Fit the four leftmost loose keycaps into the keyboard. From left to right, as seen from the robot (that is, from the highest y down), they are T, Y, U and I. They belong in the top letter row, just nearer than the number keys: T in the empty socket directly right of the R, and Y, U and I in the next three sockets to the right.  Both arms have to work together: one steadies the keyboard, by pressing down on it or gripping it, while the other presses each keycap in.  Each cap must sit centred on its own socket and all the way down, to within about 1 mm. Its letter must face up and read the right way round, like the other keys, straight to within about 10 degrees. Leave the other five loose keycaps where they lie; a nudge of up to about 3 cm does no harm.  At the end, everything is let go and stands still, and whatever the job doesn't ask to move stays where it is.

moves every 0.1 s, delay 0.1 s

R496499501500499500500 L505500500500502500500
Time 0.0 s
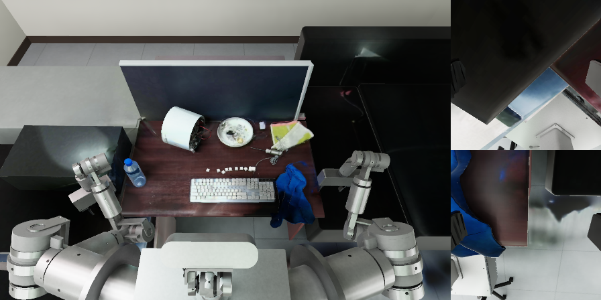C557 R626795385498600503600502499096e634779331 L359797365495599491576510564096e399779330

R492499501501497501500 L510499500501504499500
R483498503502494501500 L520499501502509498500
R475497504502491501500 L528499502503513498500e525496489
R466496506502488502500 L539499503504517498500e531494484
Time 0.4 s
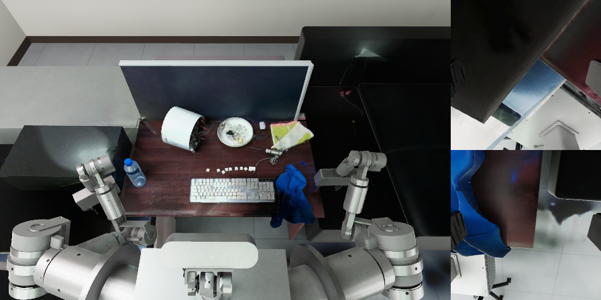C557 R620794386497600504600503506096e632779332 L365797365496600494582507556096e403779327

R462496506502486503500e489498508 L547499505504520497500
R456496507503484503500e487498508 L554499507504524496500
R453496509504483503500 L559499509505526496500
R449497509504481504500 L563500512506528496500
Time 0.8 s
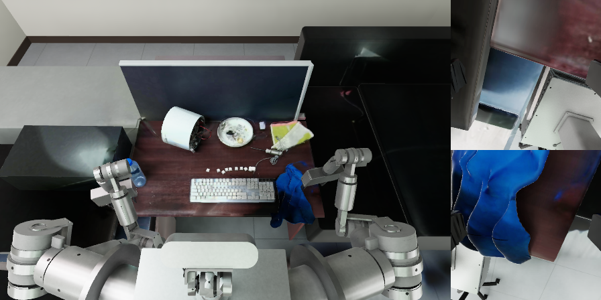C557 R603793389491599507596506528096e625778335 L386796368500600502596500527096e415776319

R447498509504479504500 L567501515506530495500
R446500509505478504494 L569502519506531495500e506499488
R446502509505478504494 L570502523506532495500e497502496
R448504509504478504493 L567504526506533496493
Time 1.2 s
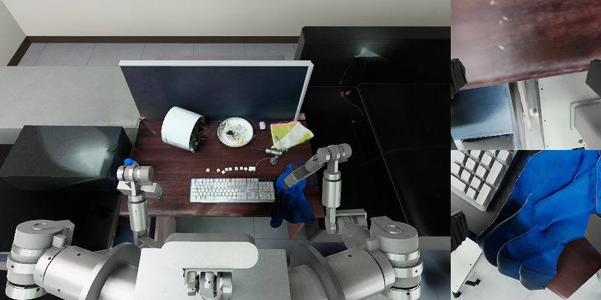C557 R579792394482598510581509558091e615777338 L417797376511599509598492479096e422775312

R449505509504477504494 L568504530507533495493
R453507509505477504492 L565505534507532495493e490498523
R456508509505478504493 L562506536506532496495e483498533
R460510508504479504493 L555507539506531497495
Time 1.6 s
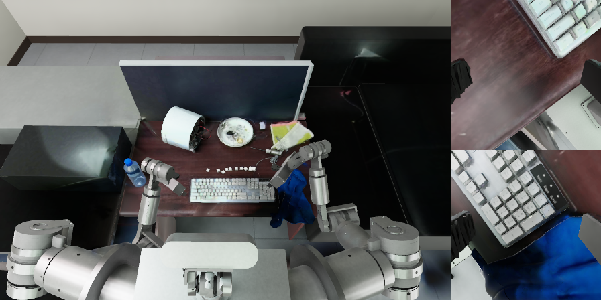C557 R558795398473596509556508583081e608776340 L447799390524597511574489433087e420773319

R464511507504479504495 L552507541507530496500
R468512507504481504500 L547507541506528496500e488483544
R471513507503482503500 L545508541505526496500e487477548
R476512506503484502500 L536506540505522497500
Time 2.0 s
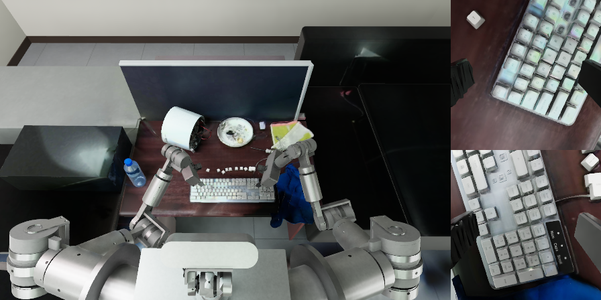C557 R542800402464593506527505596076e604775342 L471803407535594506535493407084e416766336

R480510505503486503500 L532505536505520497500
R484510504502488502500 L526504531504517497500
R488508503502490502500 L520504525503514498500
R492505502502494502500 L513502518502509499500
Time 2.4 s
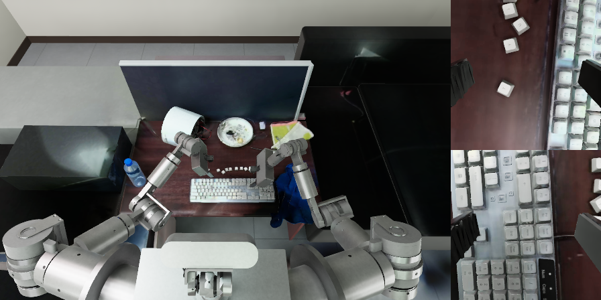C557 R534805404460592502506501600075e602773344 L485806421540592501506498400084e417754351

R495504501501496500500 L508500512501506500500e498482516
R497502500 L504500505501503500500e496491509
L499499502
hold
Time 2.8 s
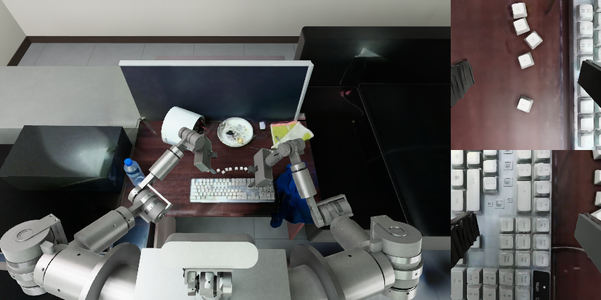C557 R532806404460592501501500600075e602773344 L488806425541591500499500400084e417747357

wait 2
R502502500 L498501500500501500500
R503503499 L497501500500502500500
R504506498 L496502500500504500500
R504510498500501500500 L495502500500506500500
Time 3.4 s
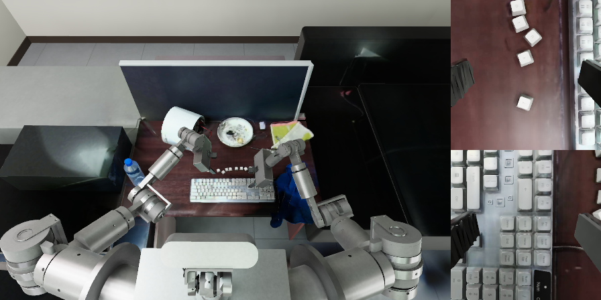C557 R532807404460592501501500600075e602773343 L487807425541591499496500400084e416747357

R503512498 L494503501500508500488
R502513498 L493505501500509500488
R501512499 L492505501500509500475
R501511500 L491506500500509500478
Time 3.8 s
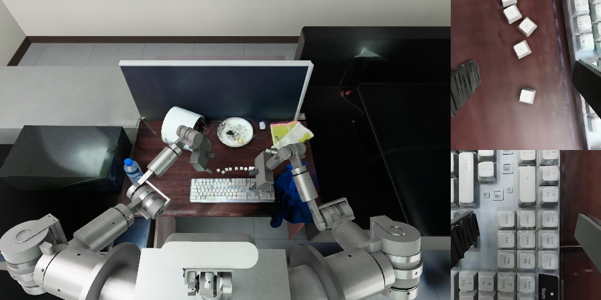C557 R533812403459591501502500600075e604775341 L484808425540591494484500401066e415745360

R501508500 L491506500500509500473e493491509
R501505500 L492507501500509500478e495490510
R500503500500500500487 L492507502500508500489
R500501500500500500487 L494505501500506500493
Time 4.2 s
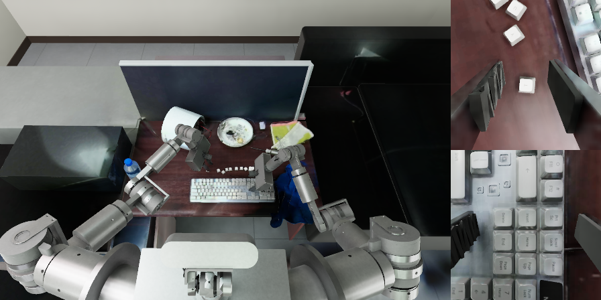C557 R533815403459591501502500600071e604776340 L481812425539591488470500405033e414741363

R500500500500500500484 L496504500500504500500
R500500500500500500487 L498503500500503500500
R500500500500500500495
R500500500500500500495
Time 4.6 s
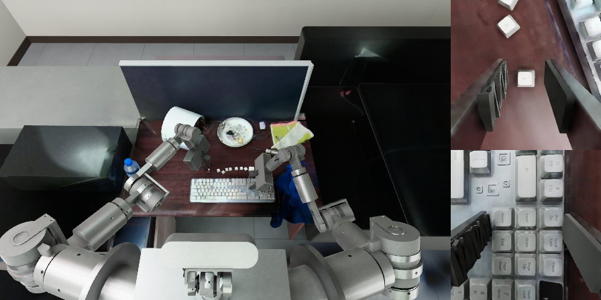C557 R533815404459591501502500600055e604776340 L479813425538591486465500406028e414738365

R500500500500500500495
R500500500500500500505
L500503500
L501506500
L501509499
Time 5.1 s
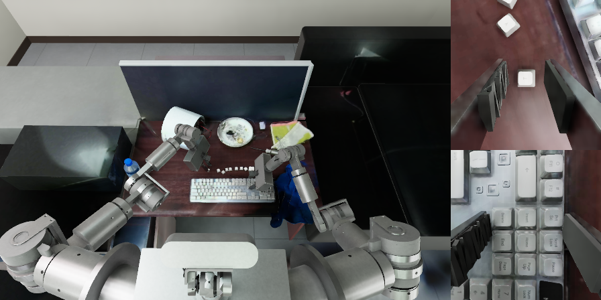C557 R533815404459591501502500600055e604776340 L479814425538591486465500406028e414738365

L500511499500501500500
L500510499
L500507500
L500504500
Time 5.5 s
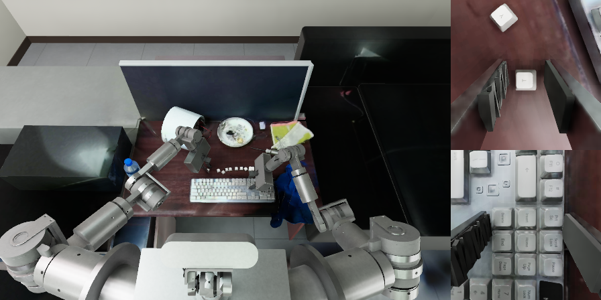C557 R533815404459591501502500600055e604776340 L479819425538591485464500407028e415736365

L500502500
L500501500500500500482
L500500500500500500482
L500500500500500500495
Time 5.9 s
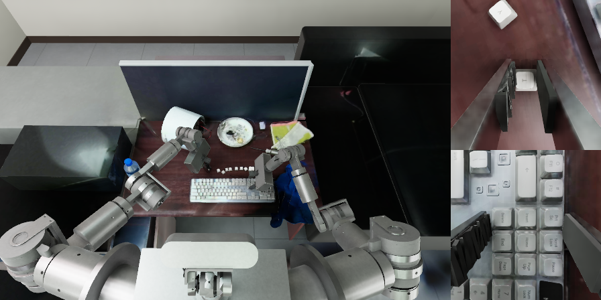C557 R533815404459591501502500600055e604776340 L479819425538591485464500407015e416736365

hold
hold
hold
L500496500500500500506
L500491500
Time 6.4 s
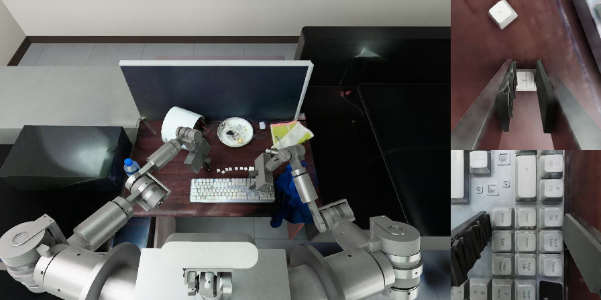C557 R533815404459591501502500600055e604776340 L479819425538591485464500407015e416736365

L500486499
L501482498
L504484487500494500500
L507486477500490500500
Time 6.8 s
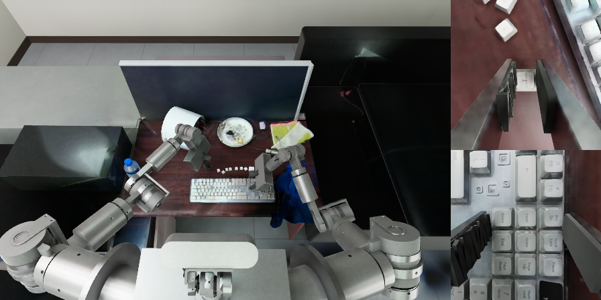C557 R533815404459591501502500600055e604776340 L480812424538591486466500406015e414741363

L509498465499488500500
L513500461500485500500
L512504460500485500500
L512505462500486500500e495532465
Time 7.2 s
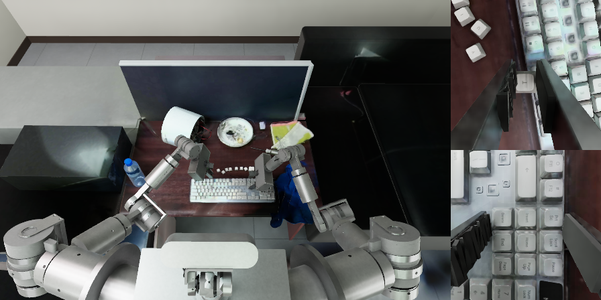C557 R533815404459591501502500600055e604776340 L484809410540591494486500401015e411759349

L509504471500490500500e493521476
L505505480500493500500
L503502490500496500500
L501501497
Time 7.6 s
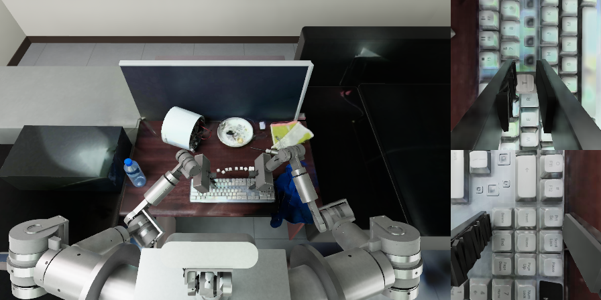C557 R533815404459591501502500600055e604776340 L488811399541591500500500400015e410767339

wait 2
L500502499
L500503499500501500500
L500505499
L500506500
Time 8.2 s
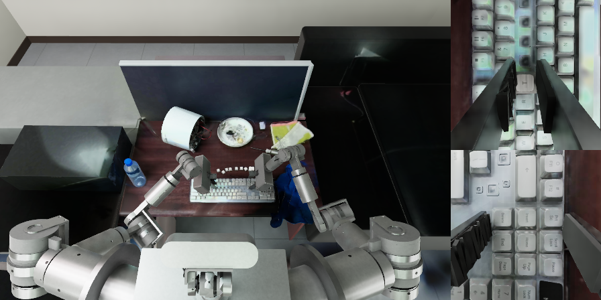C557 R533815404459591501502500600055e604776340 L488812398541591500500500400015e410768339

L500505500e491500506
L500503500e490500507
L499502501500500500514
L500500500500500500505
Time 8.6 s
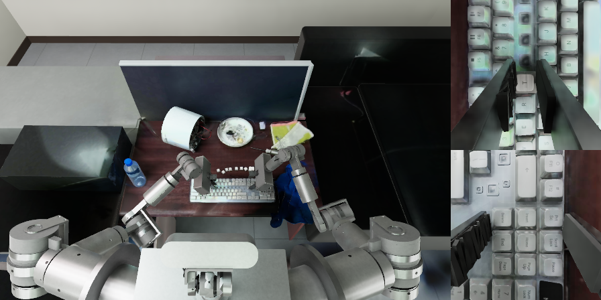C557 R533815404459591501502500600055e604776340 L488813398541591500500500400020e408768340

L500500500500500500495
hold
hold
hold
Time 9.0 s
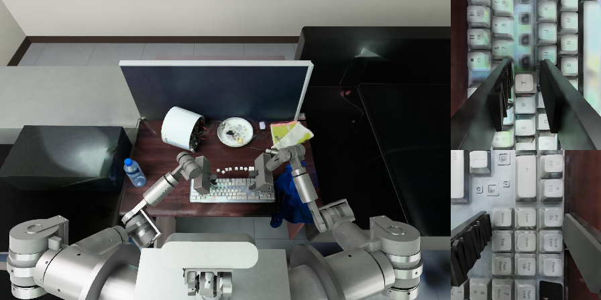C557 R533815404459591501502500600055e604776340 L488813398541591500500500400021e407768340

hold
L500496500
L500492500
L500494501500500500480
L501498502500500500480
L501502501
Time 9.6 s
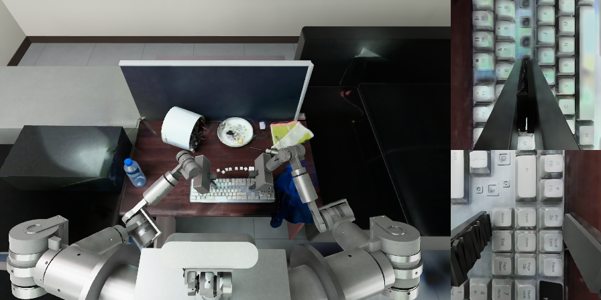C557 R533815404459591501502500600055e604776340 L488811399541591500499500400000e407768341

L500504500e492500505
L500505500e491500505
L499506501
L500504500
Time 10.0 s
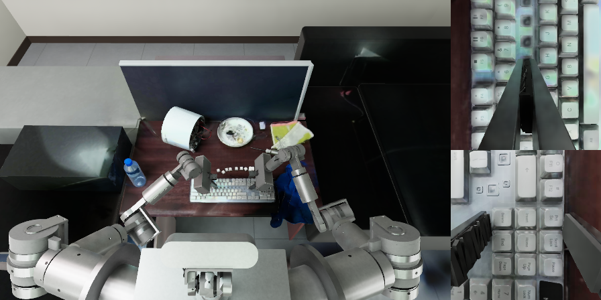C557 R533815404459591501502500600055e604776340 L488813399541591500499500400000e406767342

L499503500
hold
hold
hold
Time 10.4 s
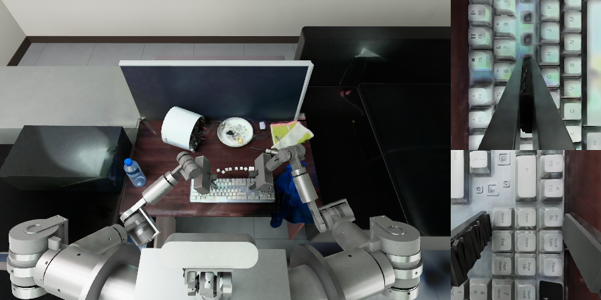C557 R533815404459591501502500600055e604776340 L488814399541591500500500400000e406767342

hold
L500496500
L501492500
L503490511500496500527
L505489522500492500527
L507494532500489500509
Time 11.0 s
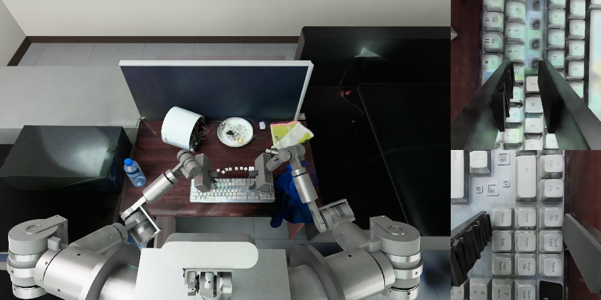C557 R533815404459591501502500600055e604776340 L489811402541591501504500400023e407765344

L508499540500486500500
L508504540500486500500
L509506539500486500500
L506506529500489500500e506481514
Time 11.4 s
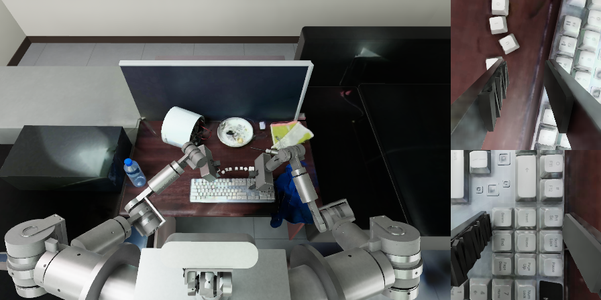C557 R533815404459591501502500600055e604776340 L492812419540591510524500403028e412758350

L504504520500493500500e503486512
L500502511500497500500
L501499502
hold
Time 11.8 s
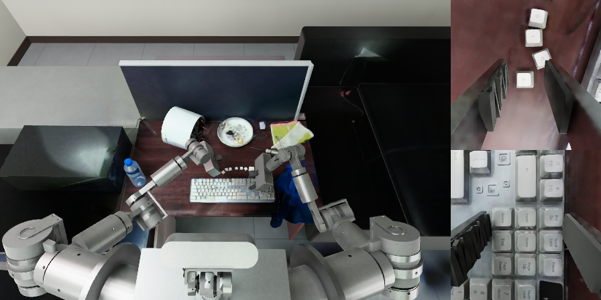C557 R533815404459591501502500600055e604776340 L494813426539591513532500405028e414752354

hold
L500503500
L500506501
L499510500
L500512500
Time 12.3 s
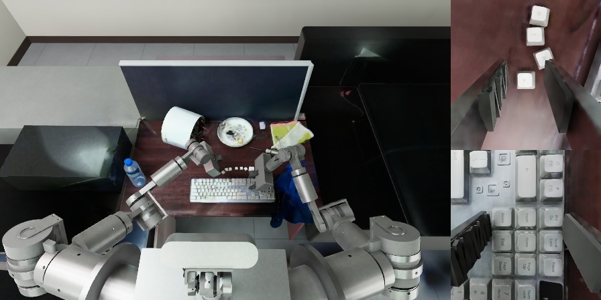C557 R533815404459591501502500600055e604776340 L494815426539591513532500405028e414753353

L500510500
L500508499
L500505499
L500503500e496498504
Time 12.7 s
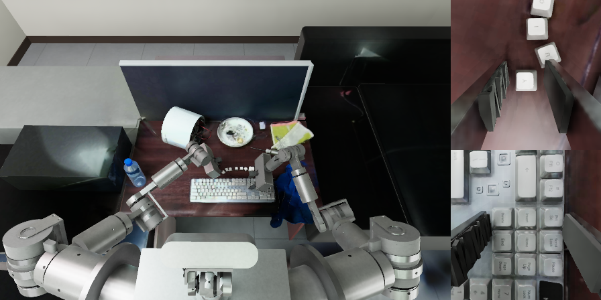C557 R533815404459591501502500600055e604776340 L494819426539591513532500405028e414753353

L500501500500500500482e496498504
L498500501500500501482
L500500500500500500495
hold
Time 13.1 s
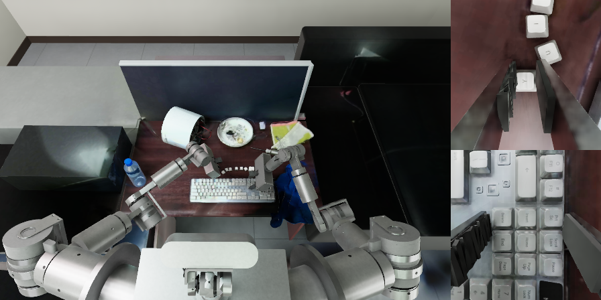C557 R533815404459591501502500600055e604776340 L494819426539591513532500405015e413753354

hold
hold
L500496500500500500506
L500491500
L500485499
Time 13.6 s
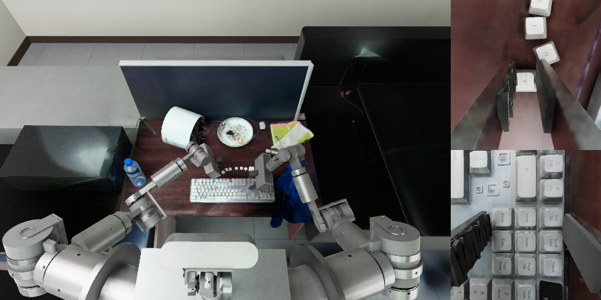C557 R533815404459591501502500600055e604776340 L494818426539591513532500405015e413753354

L500480498
L500482488500505500500
L500485477500509500500
L499494467500511500500
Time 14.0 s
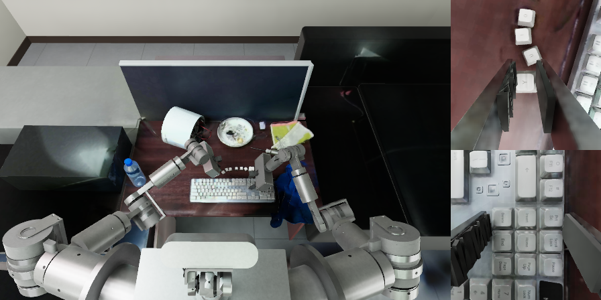C557 R533815404459591501502500600055e604776340 L494811422539591511527500404015e411754354

L499499460500513500500e484519490
L498502460500513500500e485518490
L497504463501512500500
L499504472500509500500
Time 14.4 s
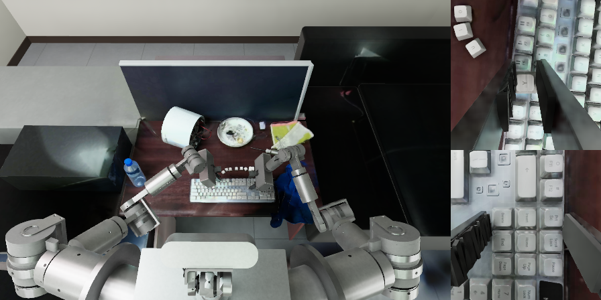C557 R533815404459591501502500600055e604776340 L493810405541591504508500400015e406761350

L500503481499506500500
L500501491500503500500
L500501497
hold
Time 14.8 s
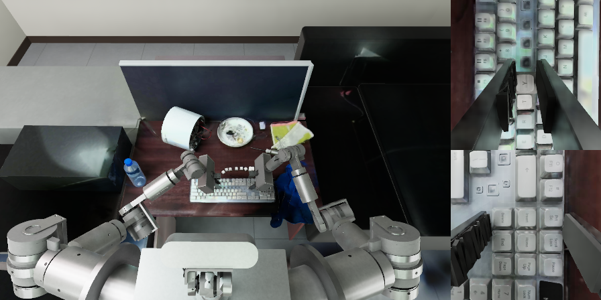C557 R533815404459591501502500600055e604776340 L493811398541591500501500400015e404764347

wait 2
L500502500
L500503500
L499505500
L499507500
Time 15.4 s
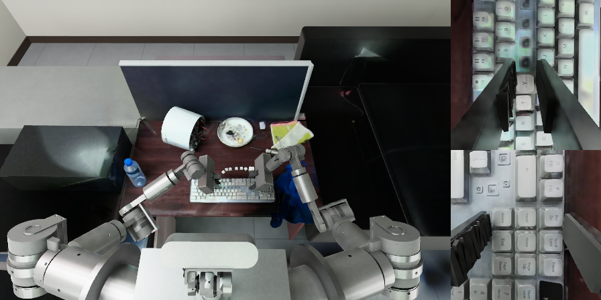C557 R533815404459591501502500600055e604776340 L493812398541591500501500400015e404764347

L500505500
L500503500
L500502500500501500514
L500501500500501500505
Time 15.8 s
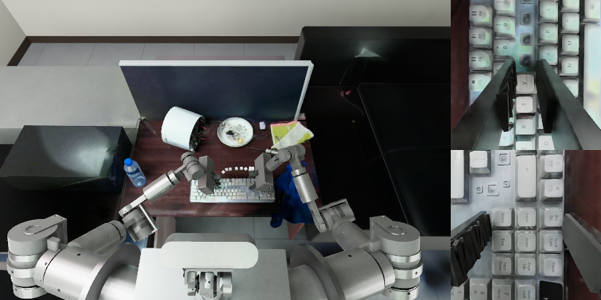C557 R533815404459591501502500600055e604776340 L493813398541591500500500400020e404765346

L500500500500500500495
hold
hold
hold
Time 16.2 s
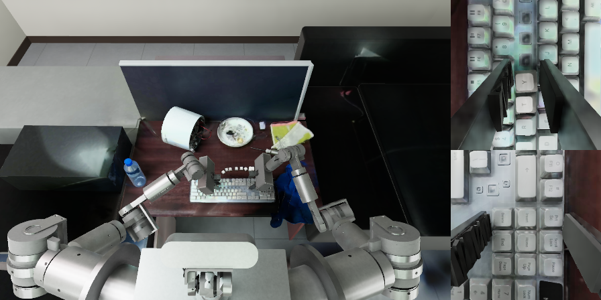C557 R533815404459591501502500600055e604776340 L493814398541591500500500400021e404764347

hold
L500496500
L500492500
L501494501500500500480
L501498502500500500480
L500501501
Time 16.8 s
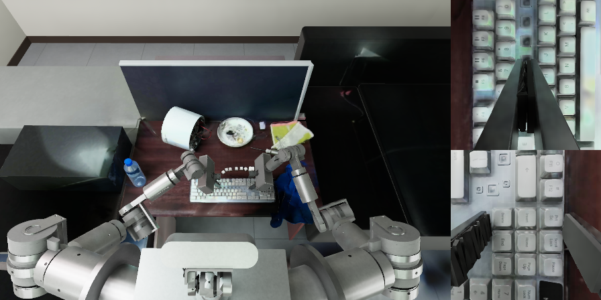C557 R533815404459591501502500600055e604776340 L493812399540591500500500400000e404764347

L500504500
L500505500
L500505500e495500502
L500504500e495500503
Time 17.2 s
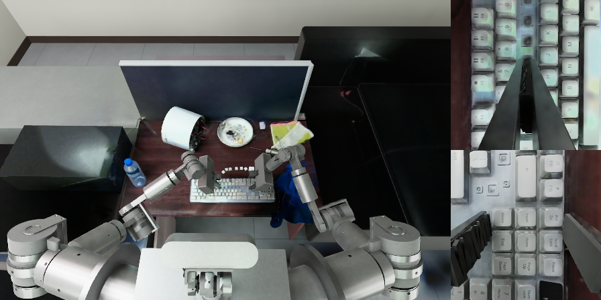C557 R533815404459591501502500600055e604776340 L493813399541591500500500400000e404764347

L499503501
hold
hold
hold
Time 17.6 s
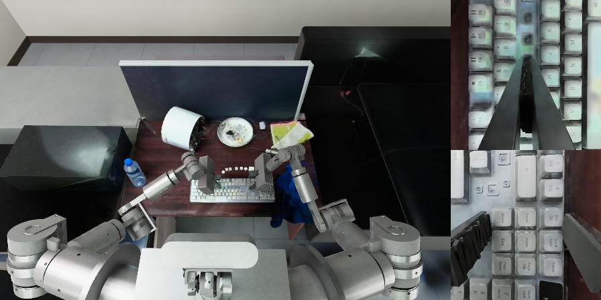C557 R533815404459591501502500600055e604776340 L493814399541591500500500400000e403764348

hold
L500496500
L500492500
L504490511500492499527
L507490520500484499527
L509495529500477500509
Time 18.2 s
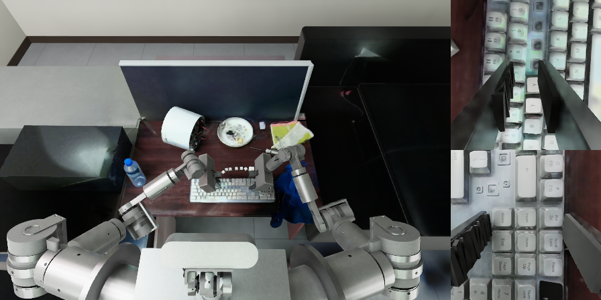C557 R533815404459591501502500600055e604776340 L494811402541591504509500400023e405763348

L511499536500472500500
L511503536500472500500
L511507536500472500500
L508506527500479500500
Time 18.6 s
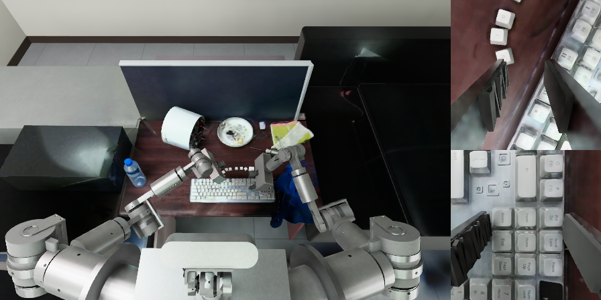C557 R533815404459591501502500600055e604776340 L498812418536591520549500413028e412758349

L506504517500487500500
L503502508500494500500
hold
hold
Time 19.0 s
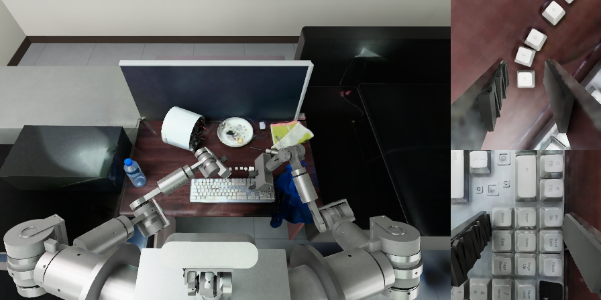C557 R533815404459591501502500600055e604776340 L500813424532591526563500423028e418754349

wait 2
L500503500
L500506500
L500510500
L500512500
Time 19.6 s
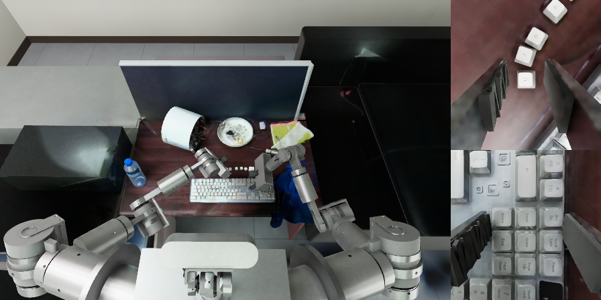C557 R533815404459591501502500600055e604776340 L500815424532591526563500423028e418754349

L500511499
L500508499e496499504
L500505500e495498506
L499502502
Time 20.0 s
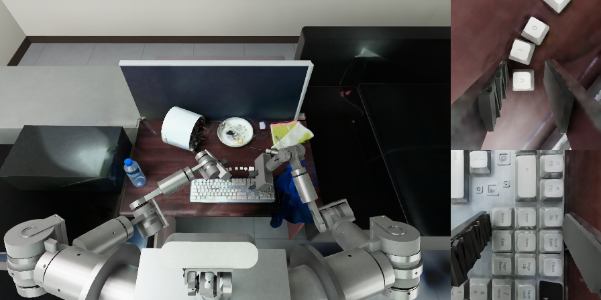C557 R533815404459591501502500600055e604776340 L500819424532591526563500423028e417754349

L500501500500500500483
L500500500500500500482
L500500500500500500494
hold
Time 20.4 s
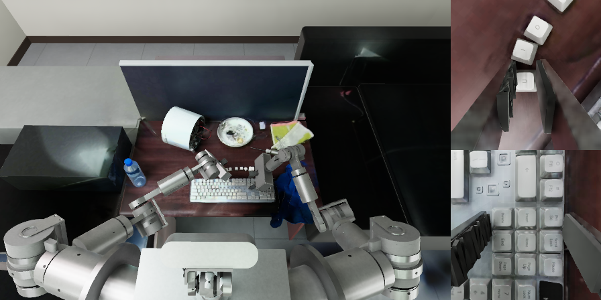C557 R533815404459591501502500600055e604776340 L500819424532591526563500422015e417754350

hold
hold
L500496500500500500506
L500491500
L500485499
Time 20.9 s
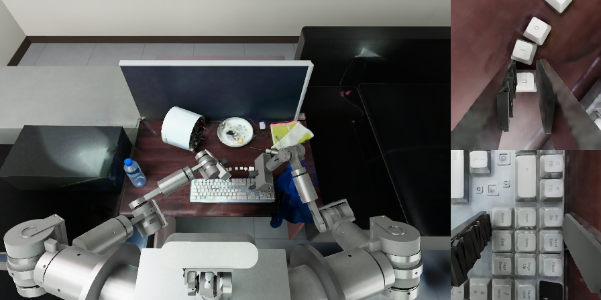C557 R533815404459591501502500600055e604776340 L500818424532591526563500422015e416754350

L500481498500501500500
L499483488500510500500e487501508
L498485479500518500500e481506507
L496492471501523500500
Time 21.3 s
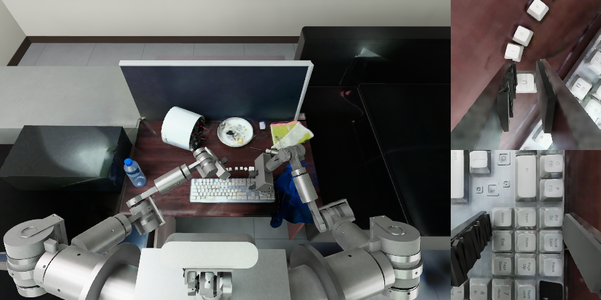C557 R533815404459591501502500600055e604776340 L500811420534591522554500416015e413754352

L497499465500527500500
L495503464500527500500
L495503466500526500500
L496503475500519500500
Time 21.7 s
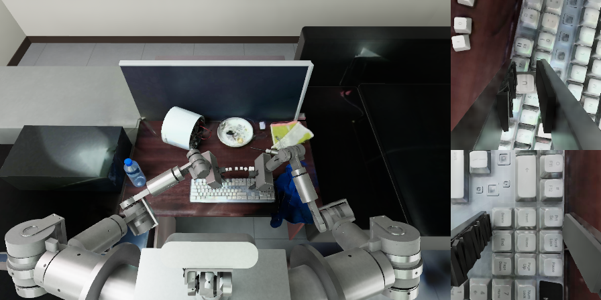C557 R533815404459591501502500600055e604776340 L498810405540591507516500401015e406759352

L498502483500513500500
L499502492500506500500
hold
hold
